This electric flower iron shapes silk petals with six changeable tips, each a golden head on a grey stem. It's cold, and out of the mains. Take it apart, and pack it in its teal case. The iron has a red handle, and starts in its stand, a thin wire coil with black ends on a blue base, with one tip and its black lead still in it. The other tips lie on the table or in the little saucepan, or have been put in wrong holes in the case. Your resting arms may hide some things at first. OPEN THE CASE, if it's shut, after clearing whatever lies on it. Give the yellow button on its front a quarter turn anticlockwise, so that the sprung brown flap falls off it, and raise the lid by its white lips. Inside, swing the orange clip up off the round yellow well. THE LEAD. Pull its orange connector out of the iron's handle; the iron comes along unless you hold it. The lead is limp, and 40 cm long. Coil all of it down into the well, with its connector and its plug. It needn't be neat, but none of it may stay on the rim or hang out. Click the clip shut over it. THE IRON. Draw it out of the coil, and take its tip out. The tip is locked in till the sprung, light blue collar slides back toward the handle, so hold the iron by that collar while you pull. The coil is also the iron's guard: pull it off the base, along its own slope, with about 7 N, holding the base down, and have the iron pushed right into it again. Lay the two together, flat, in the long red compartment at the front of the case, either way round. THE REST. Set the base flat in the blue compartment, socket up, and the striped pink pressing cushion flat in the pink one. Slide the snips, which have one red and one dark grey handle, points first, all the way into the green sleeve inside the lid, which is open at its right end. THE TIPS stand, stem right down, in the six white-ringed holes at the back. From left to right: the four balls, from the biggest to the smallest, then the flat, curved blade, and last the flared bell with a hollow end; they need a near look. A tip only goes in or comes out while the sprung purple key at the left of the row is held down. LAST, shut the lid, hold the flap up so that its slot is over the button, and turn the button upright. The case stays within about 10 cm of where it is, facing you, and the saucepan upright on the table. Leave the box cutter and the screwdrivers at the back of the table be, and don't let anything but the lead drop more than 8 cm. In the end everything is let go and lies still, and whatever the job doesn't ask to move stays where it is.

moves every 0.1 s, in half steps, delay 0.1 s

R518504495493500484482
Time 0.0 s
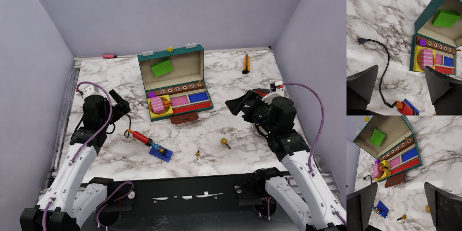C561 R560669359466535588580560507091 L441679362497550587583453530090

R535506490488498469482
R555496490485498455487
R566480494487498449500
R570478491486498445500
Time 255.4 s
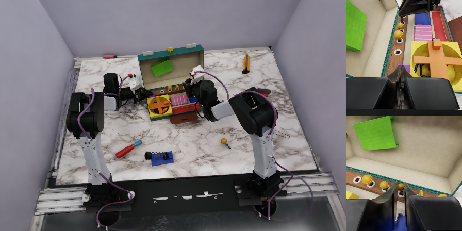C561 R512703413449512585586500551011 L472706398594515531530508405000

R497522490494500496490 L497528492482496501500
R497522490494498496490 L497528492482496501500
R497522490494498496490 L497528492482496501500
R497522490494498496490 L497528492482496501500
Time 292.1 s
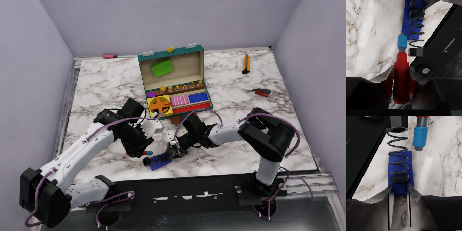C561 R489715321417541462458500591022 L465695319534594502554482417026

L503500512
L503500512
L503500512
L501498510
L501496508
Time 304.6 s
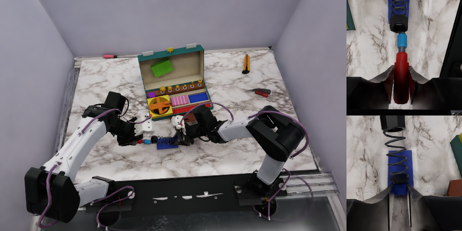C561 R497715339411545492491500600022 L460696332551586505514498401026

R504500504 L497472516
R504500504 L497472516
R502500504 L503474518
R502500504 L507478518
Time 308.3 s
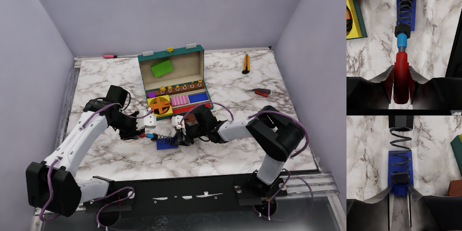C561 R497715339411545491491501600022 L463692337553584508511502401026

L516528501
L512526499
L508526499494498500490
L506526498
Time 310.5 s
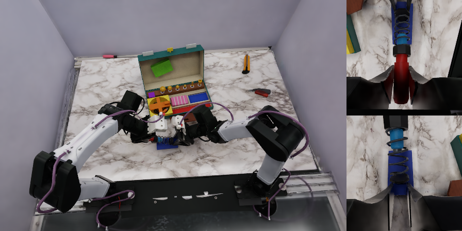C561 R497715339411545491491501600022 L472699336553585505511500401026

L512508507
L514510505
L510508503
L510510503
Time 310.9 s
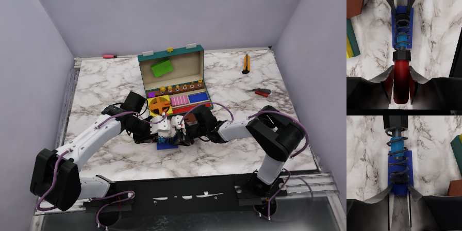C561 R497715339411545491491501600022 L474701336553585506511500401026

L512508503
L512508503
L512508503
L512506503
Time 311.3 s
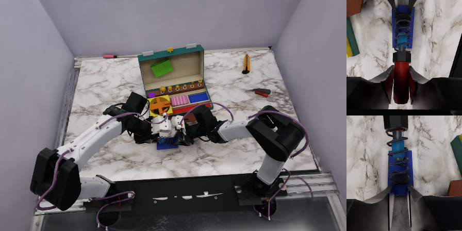C561 R497715339411545491490500600022 L474701336551585507513500401026

L512506503
L512506503
L512506503
L512506503
L512506503
L512506503
L512506503
L512506503
L512506503
L512506503
L512506503
L512506503502504496535
L512506503502504496535
L512506503502504496532
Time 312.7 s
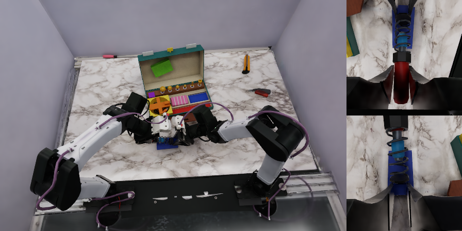C561 R497715339411545491490500600022 L475702336552585507513500401042

L506502500
hold
L500498496
L498498496
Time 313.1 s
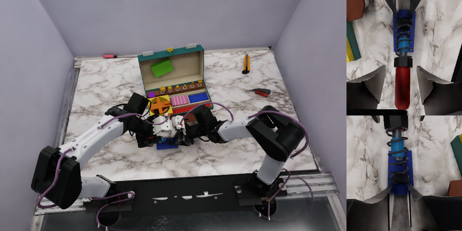C561 R497715339411545491490500600022 L476702337553585507512501401060

R502502500 L502500496498502498500
R502506500 L506504498498502494500
R502508500 L508506497499502492500
R504510500 L510508501499502492500
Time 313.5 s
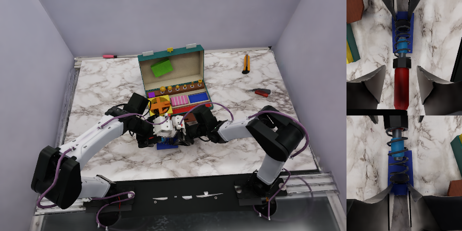C561 R497715339411545491490500600022 L477702336555584506511500401060

R504512500 L512506503502502494500
R506514500 L514504507502502494500
R506514498 L514506507
R508514497 L514508505
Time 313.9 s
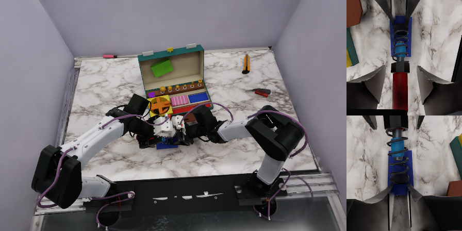C561 R497715340411544492491500600022 L479703336557582506510500401060

R508514495 L510506501
R508514495 L506502502
R508514495
R508514495
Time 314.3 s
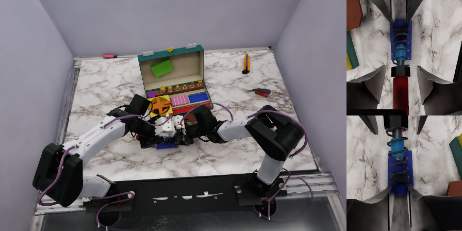C561 R497715340410544492491500600022 L480704337558581505510500400060

R510514495
R510514495
R510514495
R510514495
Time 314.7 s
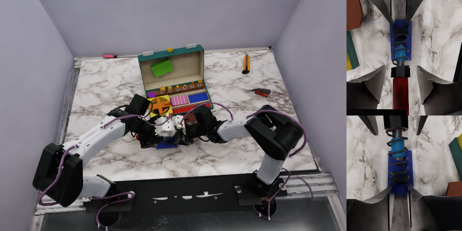C561 R497715340410543491490500600022 L480704337558581506510500400060

R510514493498502494490
R510514493498502494490
R510514495498502494490
R510514495498502494490
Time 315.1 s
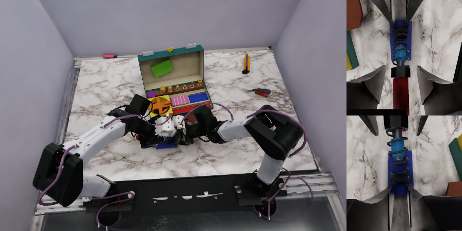C561 R497715340410542491490499599022 L480704337558581505510499401060

R510514495496502494490
R508514495496502494490 L500500500500500500460
R508512495496502494490 L500500500500500500460
R508512495496502494490 L500500500500500500460
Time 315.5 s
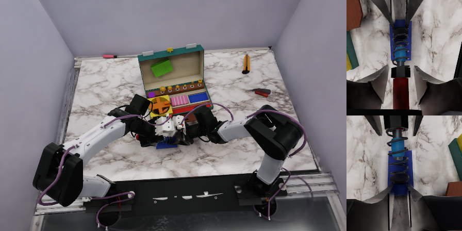C561 R497715340410542491490499599022 L480704337558581505510499401041

R508512495496502494490 L500500500500500500468
R508512493496500494490 L500500500500500500468
R508512493496500494490 L500500500500500500468
R508512493496500494490 L496494498502498504490
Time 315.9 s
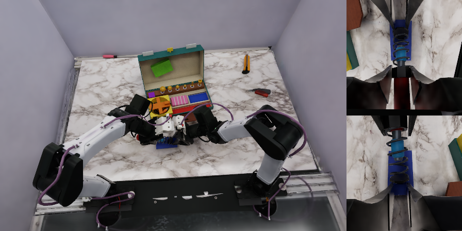C561 R497715340410542491490499599022 L480704337558581505510499401033

R508512493496500494490 L492488497502496506490
R508512493496500494490 L486484497505496510490
R506510496 L482478495505494512490
R506510496 L476472496507494516490
R506508496 L472468494505492516490
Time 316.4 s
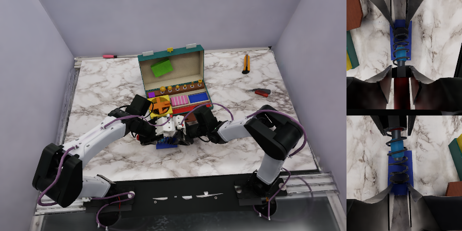C561 R497715340410542491490499599022 L480704337557582506510501401033

R506510496 L468462494507490518490
R506510496496502494490 L464458494507488518490
R506510498498502494490 L460454495507486520490
R506510498498502494490 L460454495507488520490
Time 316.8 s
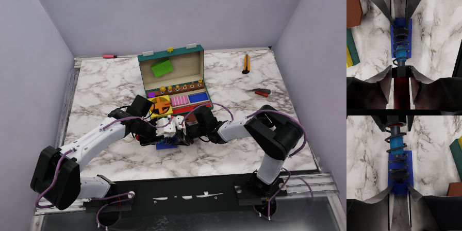C561 R497715339410542490489499599022 L479702336553584508512502401033

R506508500498502494490 L464460496507488520490
R506510500498502494490 L470460498509490517490
R506510500498502494490 L472456502513490515490
R506508500498502496490 L474452506515490513490
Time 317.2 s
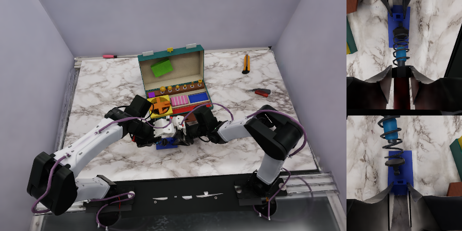C561 R497715339410542490489499599022 L475700333546588509515502401033

R506510500498502494490 L476452506515490513490
R506510500498502494490 L476452506513490513490
R506508500498502496490 L480460507513492511490
R506508500498502496490 L483466511512494507490
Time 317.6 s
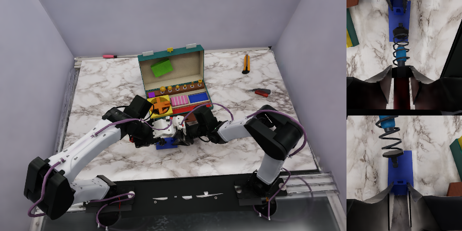C561 R497715339410542490489499599022 L473696332541590512517505402033

R506508498498502494490 L485470511510494505490
R506510500498502494490 L489472513510494503490
R506508500498502496490 L491470515512496501490
R506508500 L491470517512496501490
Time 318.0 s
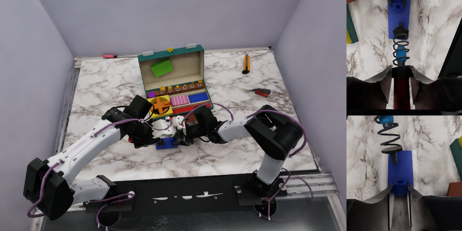C561 R497715339410542490489499599022 L472696331539591512518506402033

R506508500 L493472514512496501490
R506508500 L495482510508498501490
R506508500 L494496504
R506508500 L496504500
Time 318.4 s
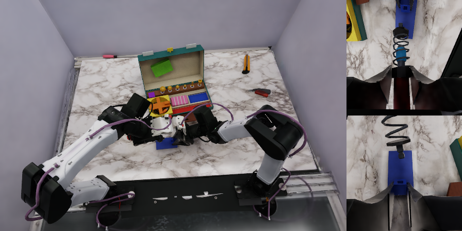C561 R497715339410542490489499599022 L471692333539590518519511402033

R506508498 L498504500
R506508500
R506508500
R506508500
R506508500
R506508500
R506508500
R506508500
R506508500
R519492489495498490490
R533474482493496486490
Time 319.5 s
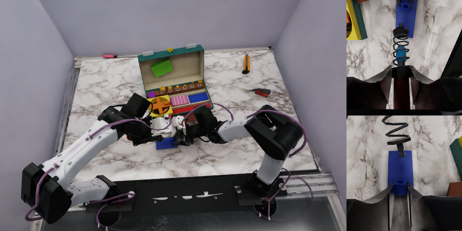C561 R497715339410542490489499599022 L471692333538591518519511402033

R567454480497490484490
R589434484501486486490
R592424496506486494490
R578414501512482505490
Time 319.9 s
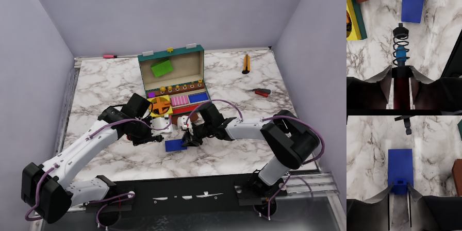C561 R510714337417555489490505599022 L471692333538591518519511402033

R552406505515480515490
R546386523524480523490
R545364545532482530490
R536358568536482534490
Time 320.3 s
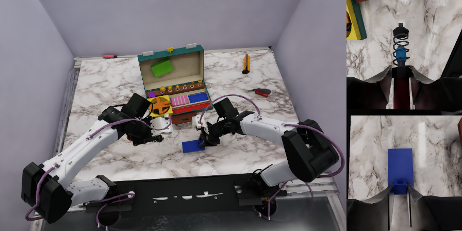C561 R528711336424563487490509599022 L471692333538591518519511402033

R523364577538482536490
R511380573536478534490
R495406580532478530490
R484426593530478526490
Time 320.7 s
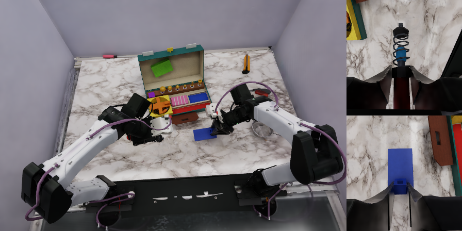C561 R539700346424564491489500599022 L471692333538591518519511402033

R475438608532480524490
R467440616534484524490
R464440623536488524490
R462442625536490524490
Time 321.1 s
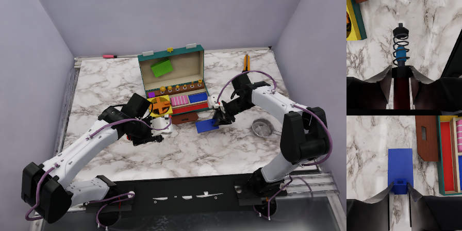C561 R541700357425565488482498598022 L471692333538591518519511402033

R462444629533492522490
R464448649539494519490
R465448645547496521490
R465448641558498522490
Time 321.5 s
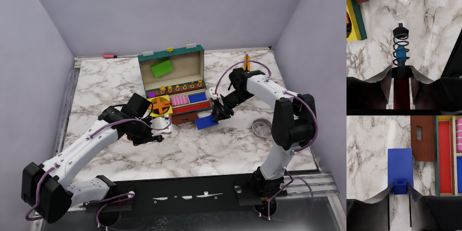C561 R541700361427564477478510597022 L471692333538591518519511402033

R465448635566498526490
R465448635568500526490
R465448633568500526490
R463448633566502526490
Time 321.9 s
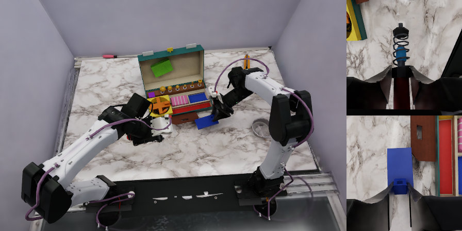C561 R541700361427564475477512597022 L471692333538591518519511402033

R465448633566502526490
R465448633566502526490
R465448633566502526490
R463446633566502526490
R464448631566502526490
R464454653566500524490
R464454653566500524490
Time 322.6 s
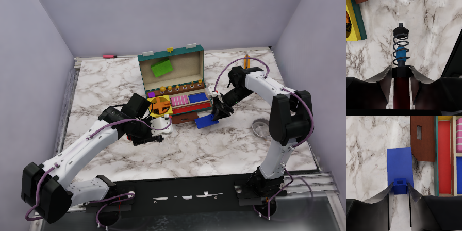C561 R541700362427564475477511597022 L471692333538591518519511402033

R464456649566500524490
R465462637568502524490
R467466638559500520490
R470462622541498517490
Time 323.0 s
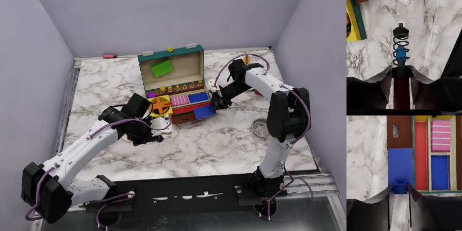C561 R540699375425565487477494597022 L471692333538591518519511402033

R468464620533496514490
R471468610531496514490
R474468588529496514490
R473464574527496516490
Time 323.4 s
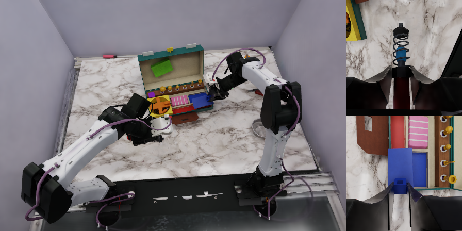C561 R539702388425566491477486596022 L471692333538591518519511402033

R472460566527498516490
R472458562527498516490
R473456552525498516490
R473458548523498517490
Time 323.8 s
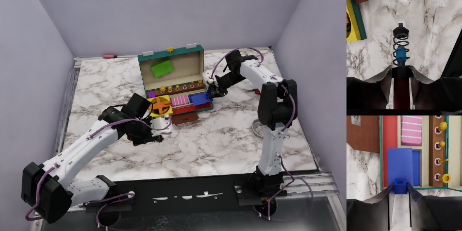C561 R538704393425566492476485596022 L471692333538591518519511402033

R473462546523498517490
R473466542521498517490
R473468542521498517490
R473470540521500517490
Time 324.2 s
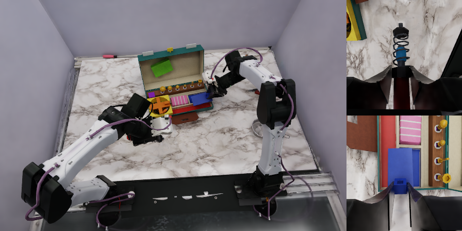C561 R538705394425566492476485596022 L471692333538591518519511402033

R473464540521500517490
R472460538521500517490
R474460532519498517490
R474462530517498517490
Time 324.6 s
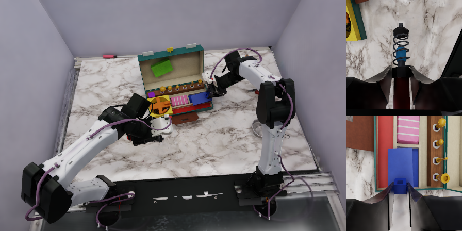C561 R538706395425566493476483596022 L471692333538591518519511402033

R476462530517498515490
R474462530517498515490
R476462528515498515490
R476462526515498515490
R479464519511498513490
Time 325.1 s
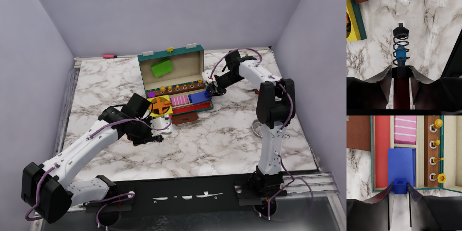C561 R537705397424565495477480595022 L471692333538591518519511402033

R483474509507498512490
R490482503503500508490
R496490498
R500494496
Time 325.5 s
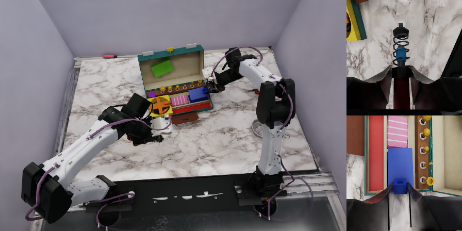C561 R535702399421561497477475594022 L471692333538591518519511402033

R502496496
R502498496
R502498496
R502498496
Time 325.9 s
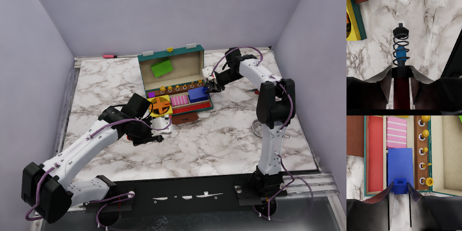C561 R535702399421561498478475594022 L471692333538591518519511402033

R502498496
R502498496
R502498496
R502498498
hold
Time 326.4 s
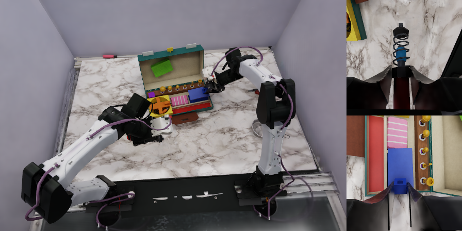C561 R535702399421561497478475594022 L471692333538591518519511402033

hold
hold
hold
R507514510505506486490
R513524519512514471490
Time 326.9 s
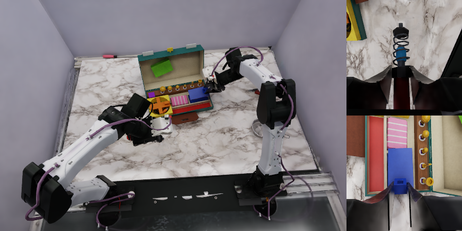C561 R535701399420561498478475594022 L471692333538591518519511402033

R509528511510512471490
R500526502508506475490
R494526500505502484490
R498532504505500488490
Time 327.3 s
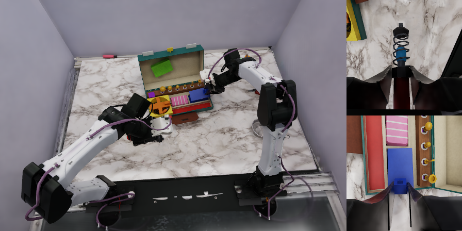C561 R536704398425567502479475594022 L471692333538591518519511402033

R505528508503502490490
R507522510505502490490
R503518508505502492490
R500518502503502492490
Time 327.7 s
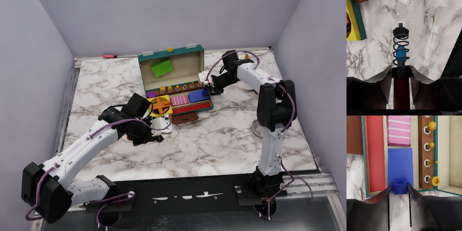C561 R535706398426567502479474594022 L471692333538591518519511402033

R498514500503502492490
R496510498503502492490
R494508494503500490490
R491508493503500490490
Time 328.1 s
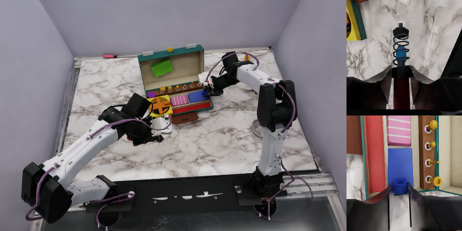C561 R535707398426567503480474594022 L471692333538591518519511402033

R491512483490496497490
R490516473478494505490
R490520475473492510490
R491522481469492512490
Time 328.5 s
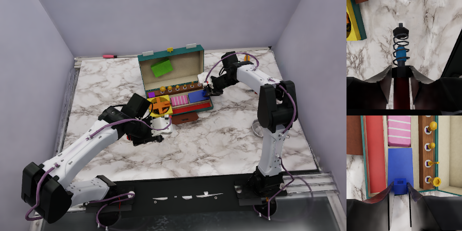C561 R534706397426567503480473594022 L471692333538591518519511402033

R495534484465492514490
R499542490467492512490
R506540496471494512490
R508536497471496512490
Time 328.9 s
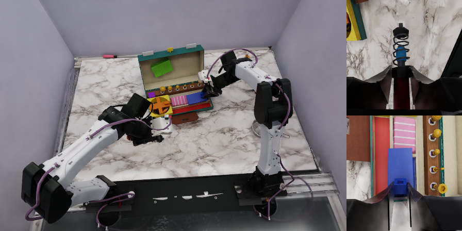C561 R533706396422562492478484596022 L471692333538591518519511402033

R506536504477496510490
R505534510482498507490
R503534512486498505490
R505534510490498503490
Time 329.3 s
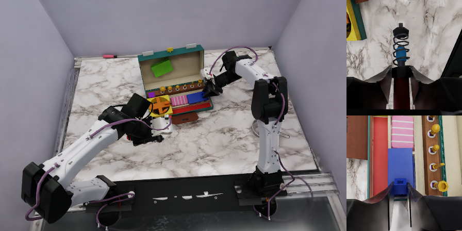C561 R534708398420558488478490597022 L471692333538591518519511402033

R510534507490498503490
R516532503490498501490
R518528503490498501490
R520526503490498501490
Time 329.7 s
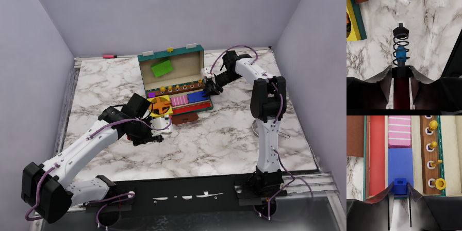C561 R535709400419558488479490597022 L471692333538591518519511402033

R514526499490498501490
R510528495490498501490
R506530494490498501490
R506530494490498501490
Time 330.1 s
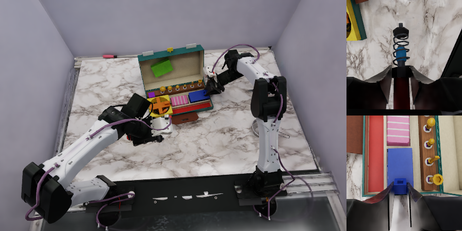C561 R536709401419558488478490597022 L471692333538591518519511402033

R506530496490498501490
R506530496490498501490
R506528494490500501490
R506520494492500501490
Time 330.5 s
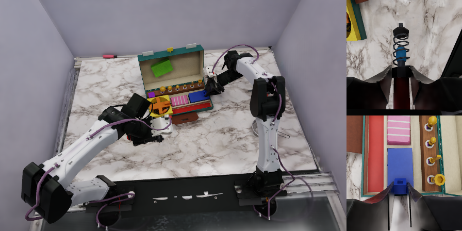C561 R536711401419557486478492597022 L471692333538591518519511402033

R504506496
R504500498
hold
hold
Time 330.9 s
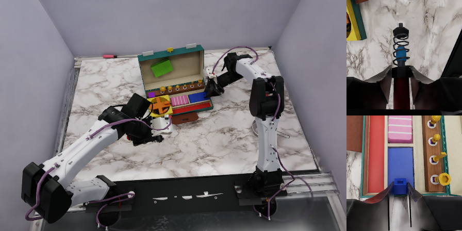C561 R536712400419556485478493597022 L471692333538591518519511402033

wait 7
R502500498500500498514
R502500498500500498511
R502500498500500498510
hold
R492504505
